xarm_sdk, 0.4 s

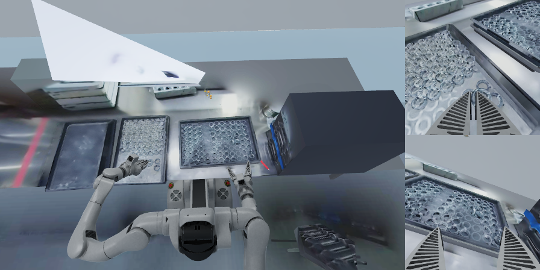R 350 -256 160, 91 1 -42, 15 -94 31, 119. L 434 334 86, 55 -37 -75, -57 -82 -2, 8. Camera -119 -18 1401, 49 -2 -87, -5 -100 0
right.set_servo_cartesian([350.4, -256.4, 160.3, 143.7, -59.0, 41.5])
right.set_gripper_position(843)
left.set_servo_cartesian([434.5, 333.5, 86.4, -178.8, -41.1, -35.6])
left.set_gripper_position(57)

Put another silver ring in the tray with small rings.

left.set_servo_cartesian([423.3, 344.3, 34.2, -179.8, -40.4, -35.1])
left.set_gripper_position(0)
